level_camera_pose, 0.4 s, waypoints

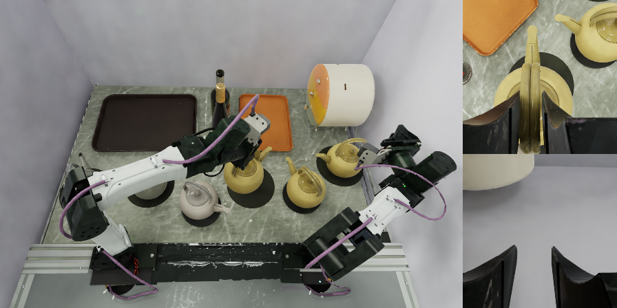R 503 636 470, -10 9 99, 0 -100 9, 34. L 77 690 423, 63 57 54, 66 -2 -75, 18. Camera 925, 3 85 52, 100 -3 0
R626659368490509599500400509034 L519673356563557554566498425018

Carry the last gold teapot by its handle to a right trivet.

L525680358559552562572500431000
